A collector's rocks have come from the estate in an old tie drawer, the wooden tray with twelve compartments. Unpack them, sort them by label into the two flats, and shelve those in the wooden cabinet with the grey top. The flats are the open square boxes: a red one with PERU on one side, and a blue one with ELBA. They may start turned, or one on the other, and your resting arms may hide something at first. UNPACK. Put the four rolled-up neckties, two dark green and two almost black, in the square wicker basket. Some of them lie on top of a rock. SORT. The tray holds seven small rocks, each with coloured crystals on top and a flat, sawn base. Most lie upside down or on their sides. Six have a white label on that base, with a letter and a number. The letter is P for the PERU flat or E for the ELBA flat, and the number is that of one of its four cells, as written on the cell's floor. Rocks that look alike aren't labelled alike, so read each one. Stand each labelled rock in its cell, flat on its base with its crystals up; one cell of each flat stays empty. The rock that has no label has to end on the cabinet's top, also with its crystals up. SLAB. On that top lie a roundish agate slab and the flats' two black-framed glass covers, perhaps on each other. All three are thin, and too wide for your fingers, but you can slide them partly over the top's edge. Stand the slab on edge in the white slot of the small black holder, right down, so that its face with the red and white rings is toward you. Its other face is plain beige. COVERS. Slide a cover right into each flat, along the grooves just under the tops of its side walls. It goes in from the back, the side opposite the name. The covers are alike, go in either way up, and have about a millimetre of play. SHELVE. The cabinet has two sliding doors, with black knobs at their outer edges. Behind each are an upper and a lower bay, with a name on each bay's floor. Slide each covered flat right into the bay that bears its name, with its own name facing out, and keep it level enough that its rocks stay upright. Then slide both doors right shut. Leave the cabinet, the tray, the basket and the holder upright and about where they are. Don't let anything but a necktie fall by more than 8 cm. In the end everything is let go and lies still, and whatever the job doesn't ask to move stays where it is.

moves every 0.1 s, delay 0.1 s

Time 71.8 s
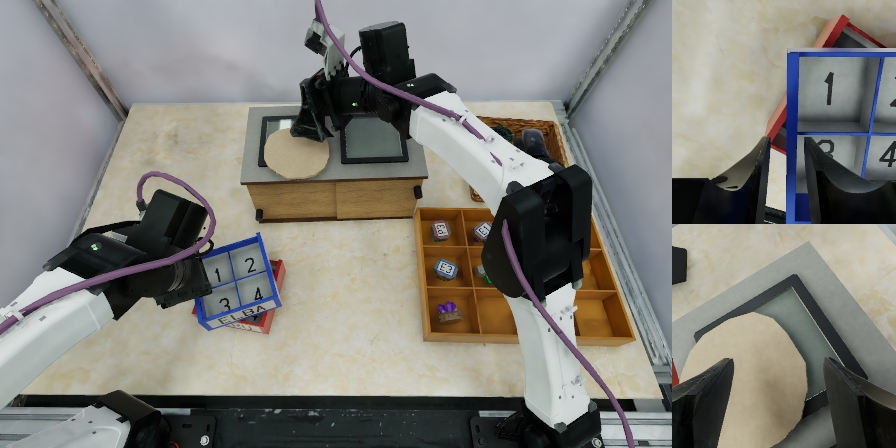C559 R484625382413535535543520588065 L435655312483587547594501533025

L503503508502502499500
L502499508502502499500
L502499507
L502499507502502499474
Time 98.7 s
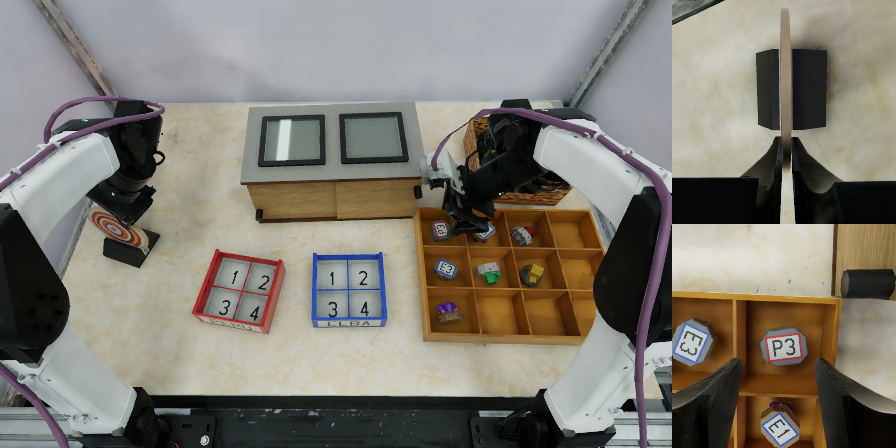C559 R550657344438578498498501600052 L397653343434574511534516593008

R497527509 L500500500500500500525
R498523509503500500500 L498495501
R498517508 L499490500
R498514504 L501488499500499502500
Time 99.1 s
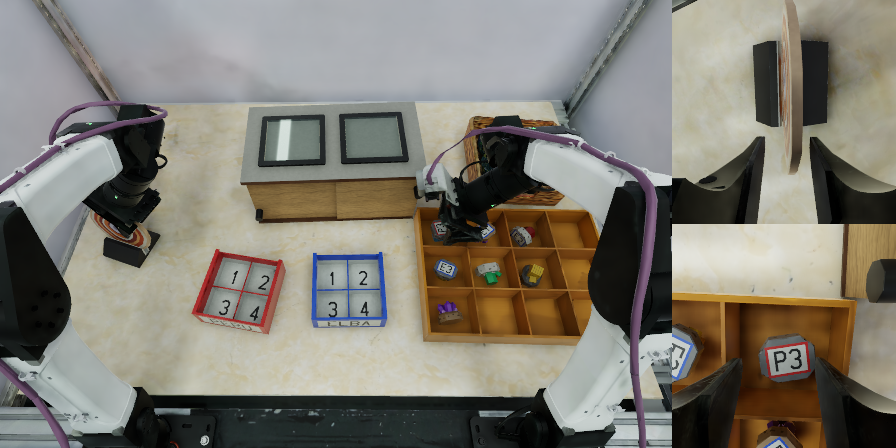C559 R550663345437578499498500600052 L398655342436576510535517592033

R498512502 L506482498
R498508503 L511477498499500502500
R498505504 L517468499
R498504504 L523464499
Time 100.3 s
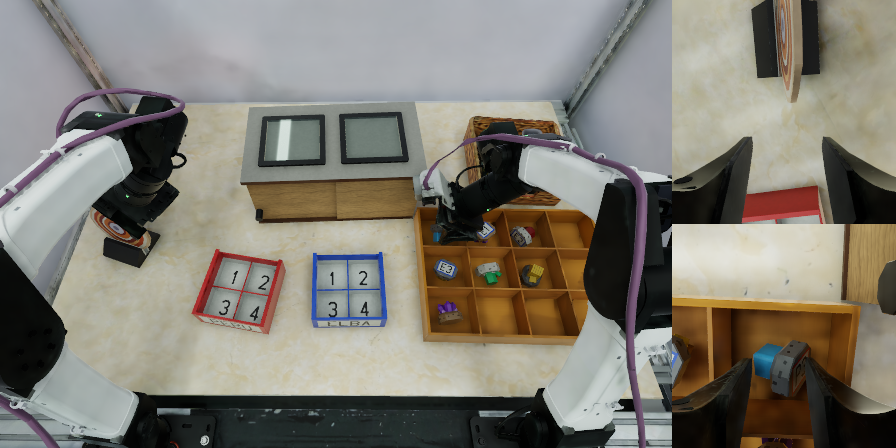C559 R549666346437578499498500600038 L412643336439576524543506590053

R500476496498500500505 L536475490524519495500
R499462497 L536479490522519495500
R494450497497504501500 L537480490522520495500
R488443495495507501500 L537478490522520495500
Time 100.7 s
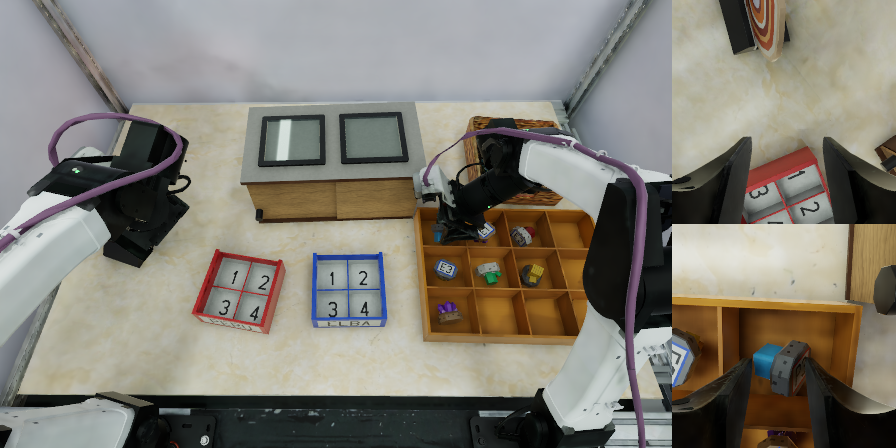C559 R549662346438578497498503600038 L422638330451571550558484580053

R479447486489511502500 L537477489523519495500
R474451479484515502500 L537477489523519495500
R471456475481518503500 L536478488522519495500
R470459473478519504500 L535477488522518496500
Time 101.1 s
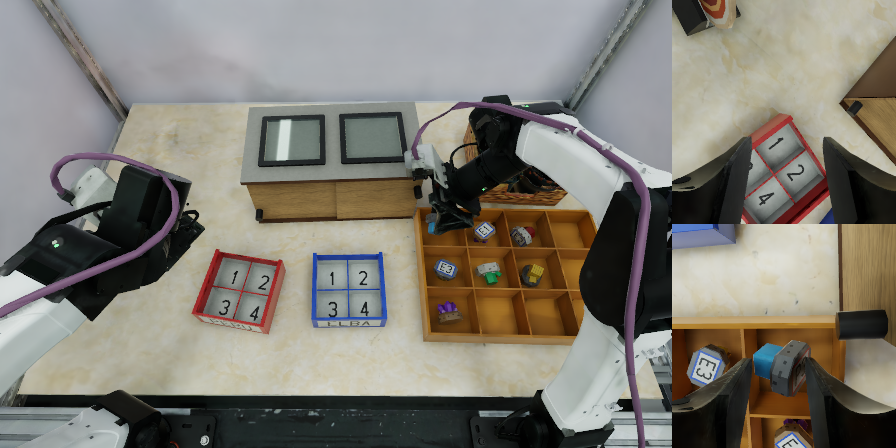C559 R542652343438578493508516598038 L434634325469562572571465561053

R469458474478520504500 L534475488523517496500
R468456476478520505500 L533475488524516497500
R466456476478520506500 L530475487524514497500
R466456475477520506500 L529474488524513496500
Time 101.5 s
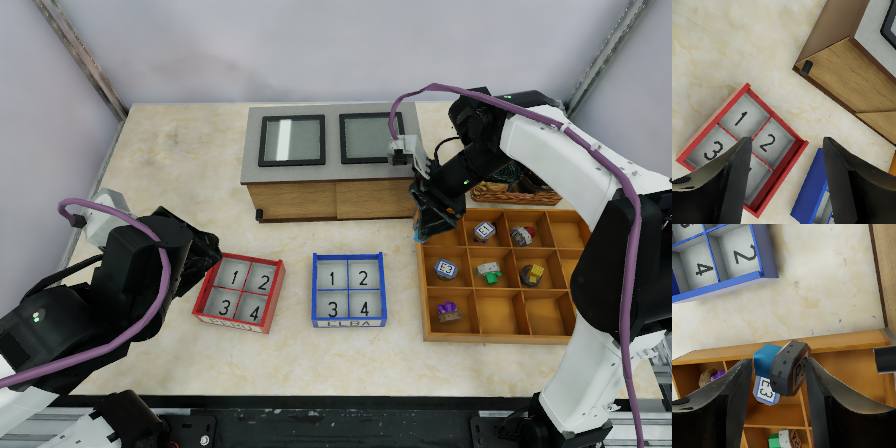C559 R534646337437576487525536590038 L446630318490548587578449536053

R466457475476520506500 L529472488525512496500
R466457475476519506500 L529472488525512496500
R465458475476519506500 L529472487525512495500
R465459475475519506500 L528469487525512494500
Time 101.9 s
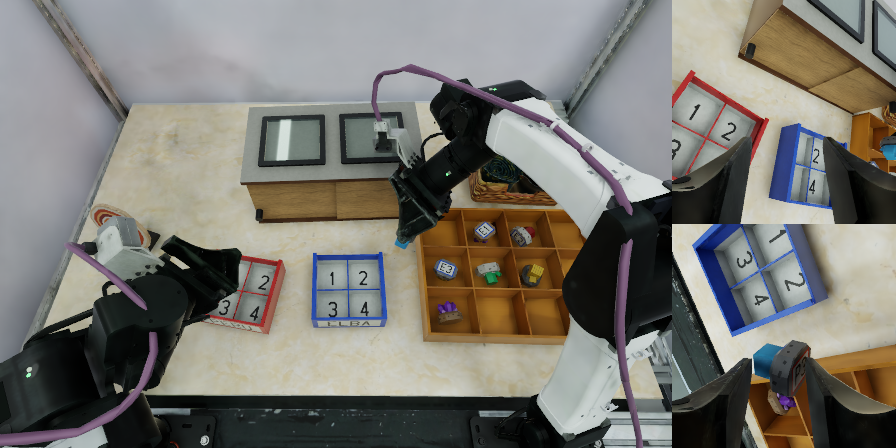C559 R523638330433572482541557572038 L459625311513527596579439506053

R465459476475518505500 L528467486525511493500
R466458477475518505500 L529466485525512492500
R466457477475517505500 L529465484525512491500
R466459477474517505500 L529464484525512490500
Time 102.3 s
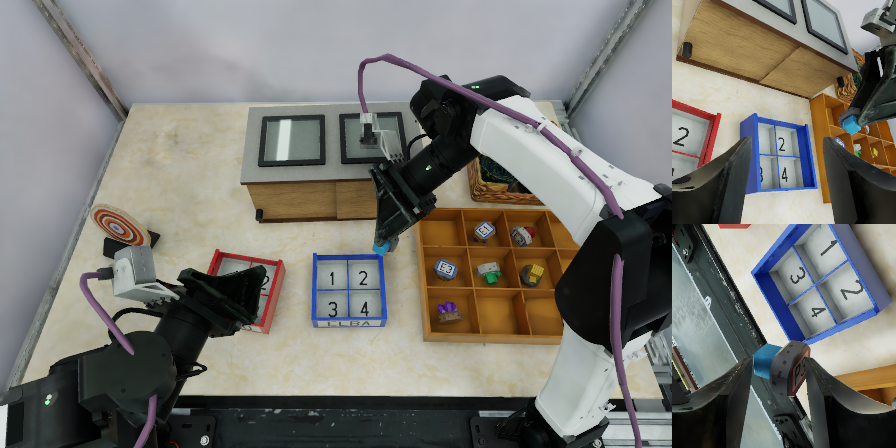C559 R515632325430568478550569553038 L468621306529509595575437483053

R466459477473517505500 L529462483525512489500
R466458477473517505500 L529460482524513489500
R466457478474516505500 L523462485520511490500
R466456480475516505500 L518465488517509490500
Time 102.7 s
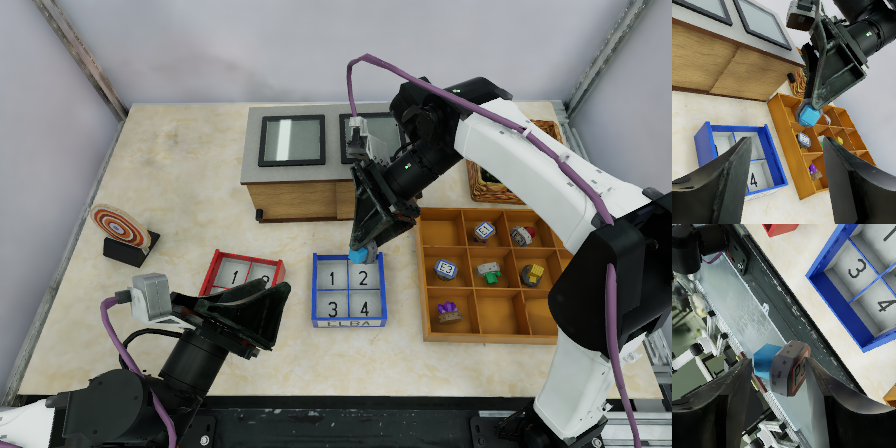C559 R506627318427562471557578524038 L478617301541489590568438461053

R466455481476515505500 L510470491512507492500
R468454483478514505500 L506478493509505494500
R475458487484511506500 L504483494506504496500
R479459489487510507500 L504489494504504498500
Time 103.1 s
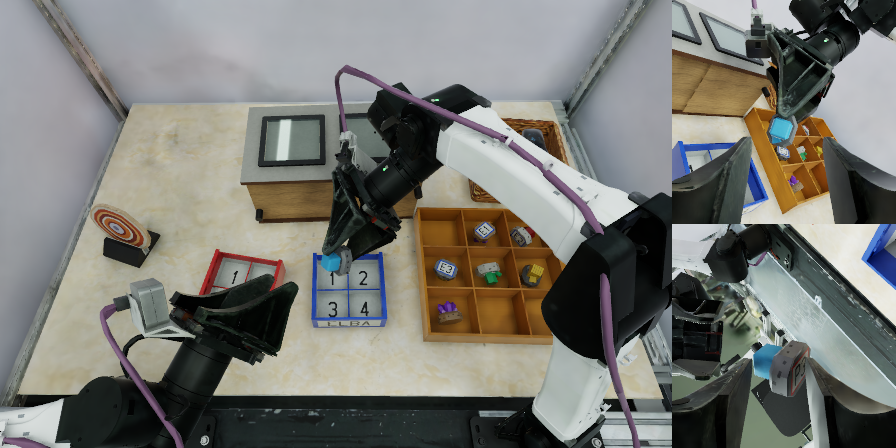C559 R497622313425557467562579496038 L479611300542479588563437455053

R483460491490508507500 L504493495503504499500
R485461490492507507500 L505495495503504500500
R487464489493505507500 L504496496503503500500
R489466490495504508500 L503497497
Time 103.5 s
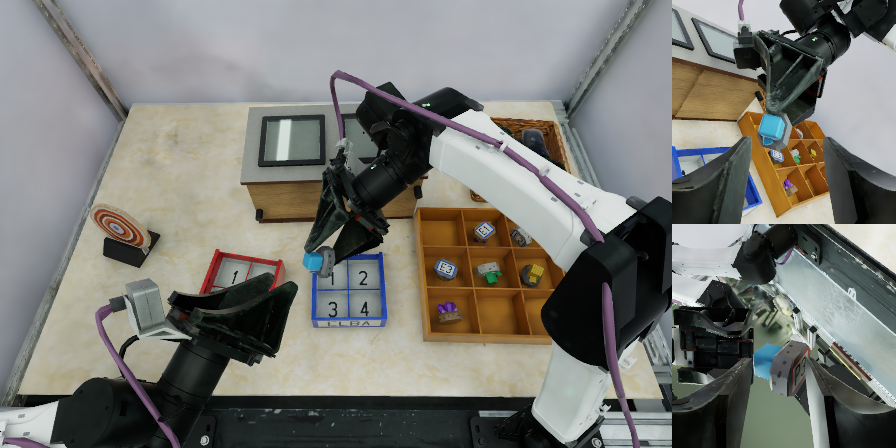C559 R492618311423554466562576482038 L480609300544477587561437452053

R493469492497503508500 L501499498
R494471493498503508500
R495472492498502507500
R494473490497502507500
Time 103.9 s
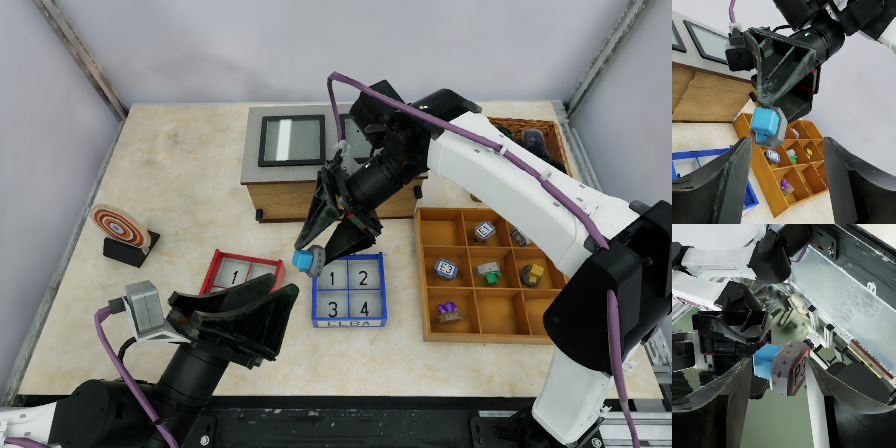C559 R490616311422553467561575475038 L480609299545475586561438450053

R494473490497501507500
R497474491499501508500
R499475493501500508500
R501476494502500508500
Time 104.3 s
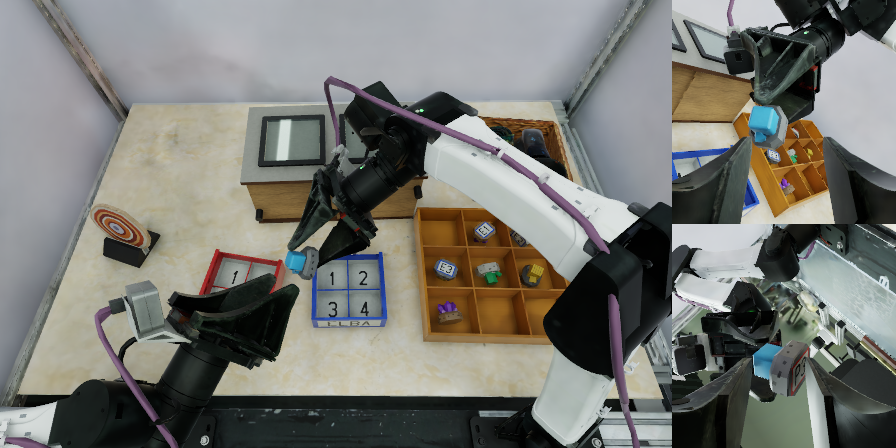C559 R488615309421552466561573470038 L480609299545475586561438450053

R501476494503499508500
R501477494503499508500
R501477494503498508500
R501479494503499508500
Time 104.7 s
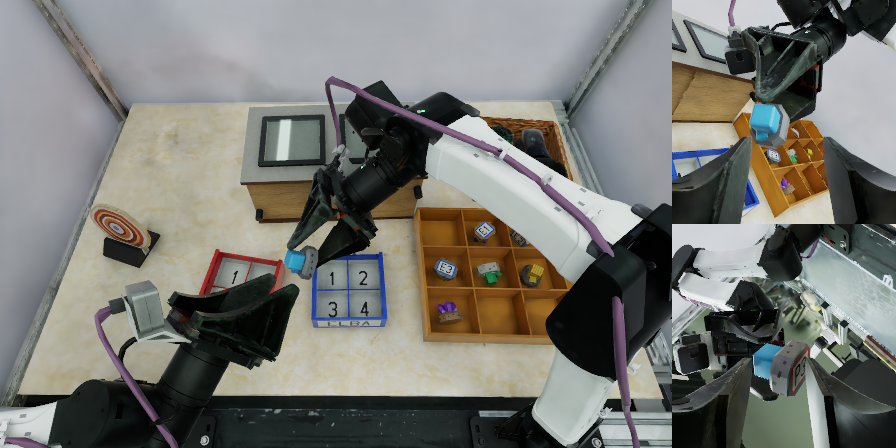C559 R488613309420550467559575471038 L480609299545475586561438450053

R501486496502499506500
R500494499501499503500
hold
R499505502
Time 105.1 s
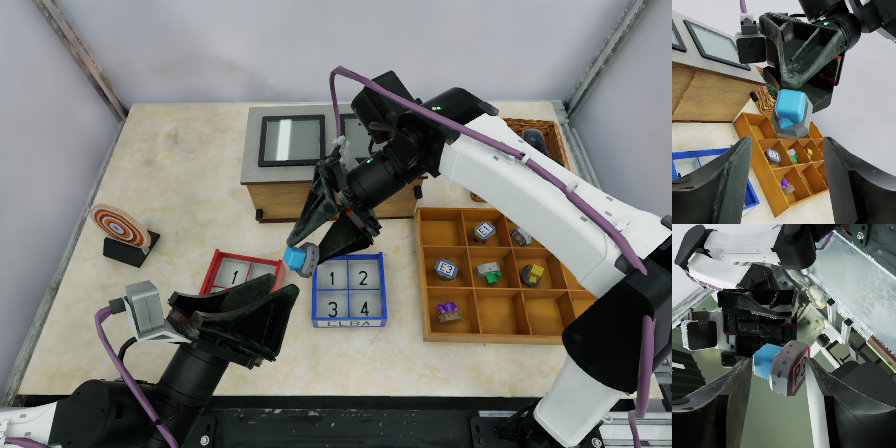C559 R488608307418546467555579473038 L480609299545475586561438450053

R499505503
R499505503
R499505503
R499505502
R500504502
hold
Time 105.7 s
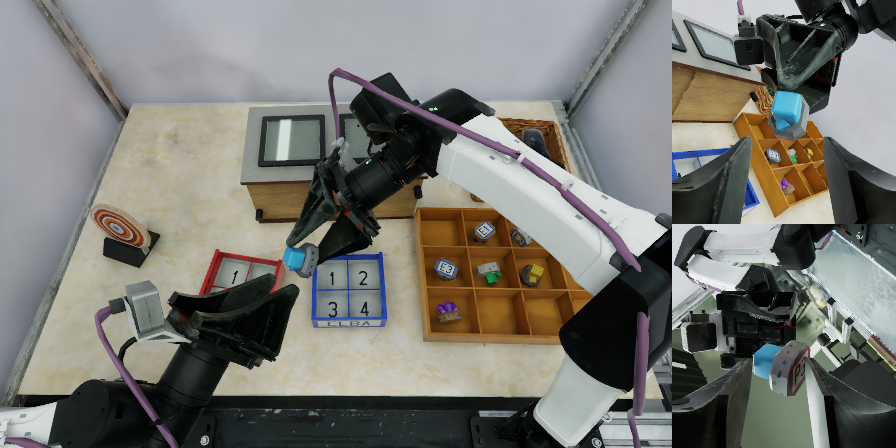C559 R488609308418546466555578472038 L480609299545475586561438450053

hold
hold
hold
hold
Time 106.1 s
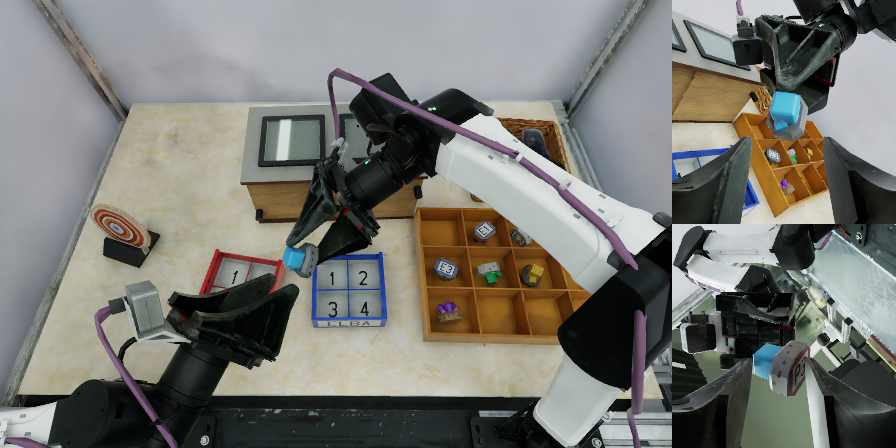C559 R488609308418546466555579473038 L480609299545475586561438450053

hold
hold
L500500501498503502500
L500500502497505503500
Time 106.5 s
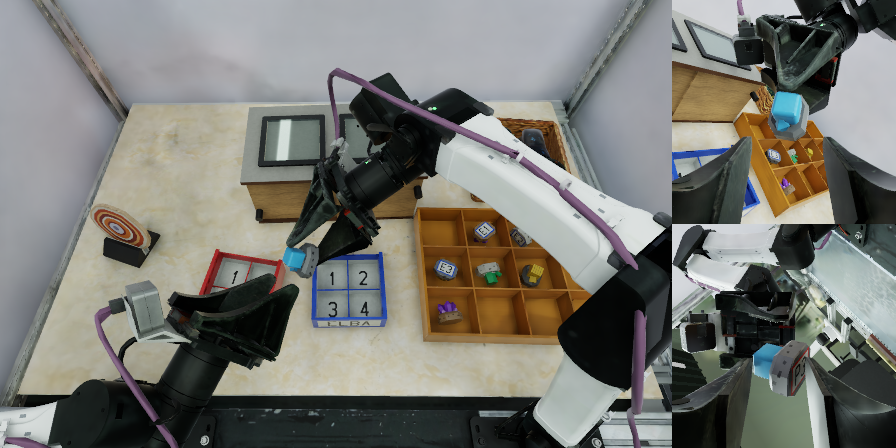C559 R488609308418546466556578473038 L480609299545476586561438450053

L501498504495512506500
L504494506494518509500
L506491504492523511500
L510493499490529513500
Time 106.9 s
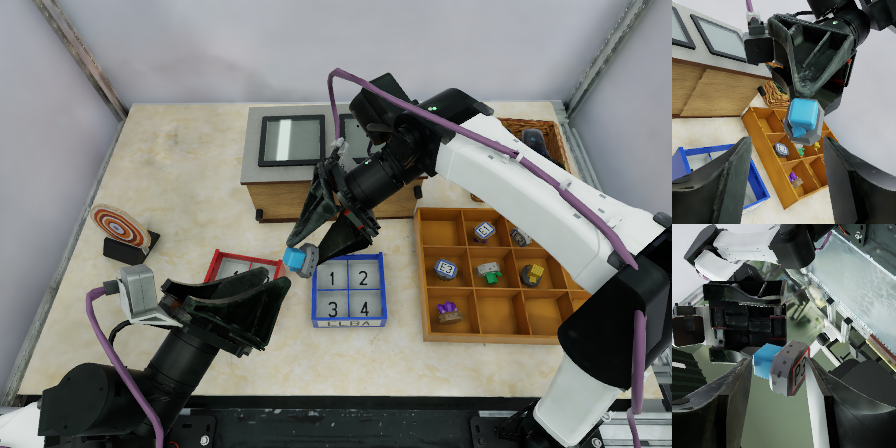C559 R488609308418546466556578473038 L477608304551482584562440450053

L514499493488533514500
L515500490487534514500
L516498487487536513500
L516494485488536512500
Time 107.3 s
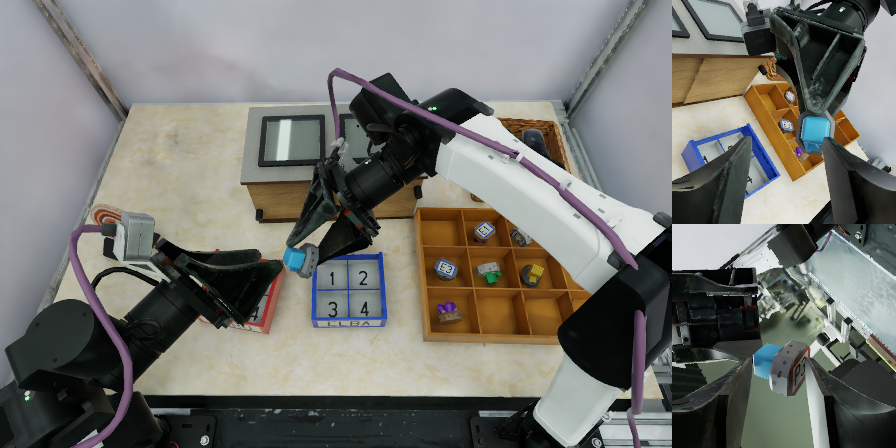C559 R488609308418546466556578473038 L477609307568500573560443444053

L513489485490536510500
L510485485493535509500
L508483485497531507500
L506484486499526505500
